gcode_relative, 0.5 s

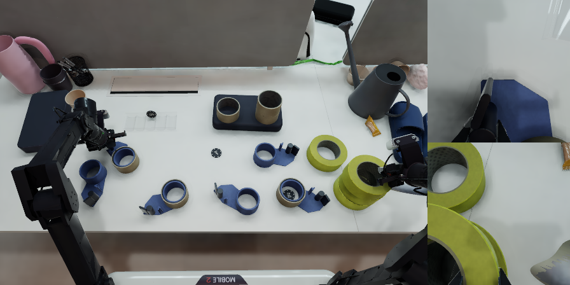R 320 -484 140, 56 16 -81, 26 -97 -1, 26. L 473 393 42, 28 6 -96, 20 -98 0, 19. Camera -8 -1 849, 51 2 -86, 0 -100 -2

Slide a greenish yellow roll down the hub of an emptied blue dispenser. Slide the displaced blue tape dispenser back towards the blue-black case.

T1 G91 G1 X0.5 Y-0.5 Z7.2 A0.0 B-0.1 C-0.5 S10.8
T2 G91 G1 X-5.9 Y-26.0 Z4.0 A0.2 B-0.4 C6.8 S6.8
